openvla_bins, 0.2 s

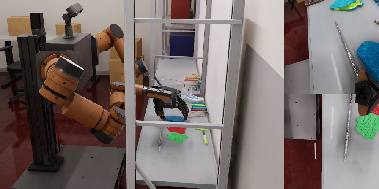R 140 111 1758, -1 94 35, -70 -25 67, 112, tips -94 -58 161, -150 -178 145, -125 -198 142, -37 -90 43, -19 -109 35. L 179 132 2022, 1 81 59, 94 -21 28, 108, tips -93 60 160, -146 175 147, -122 196 143, -37 90 43, -19 109 34. Camera 851, 0 -94 -34

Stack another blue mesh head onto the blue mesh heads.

128 128 128 128 128 128 190 128 128 128 128 128 128 128 128 128 128 128 128 128 128 128 128 120 126 128 128 128 182 128 128 128 128 128 128 128 128 128 128 128 128 128 128 128
